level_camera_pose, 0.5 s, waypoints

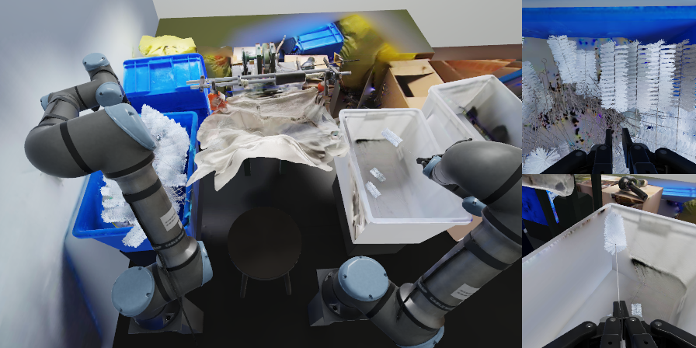R 625 914 664, -46 61 64, 82 0 58, 4. L -545 874 816, 0 100 0, -6 0 100, 15. Camera 994, -1 83 55, 100 1 0
R656728416454561564582500558004 L364719454500600500494500600015

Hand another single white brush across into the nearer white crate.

R656737416471586541582500558000 L364726454500600500495500600015
